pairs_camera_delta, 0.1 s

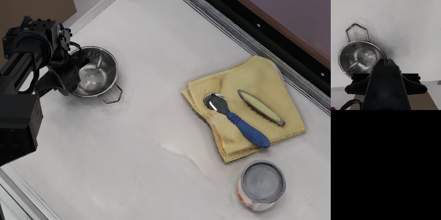R -162 -41 836, 0 40 91, -76 60 -26, 8. Camera 790, 0 -40 -92

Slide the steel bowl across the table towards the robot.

position x=-10 y=+51 z=-30 rotation rx=+1.7 ry=-0.2 rz=-0.4 grip=-8
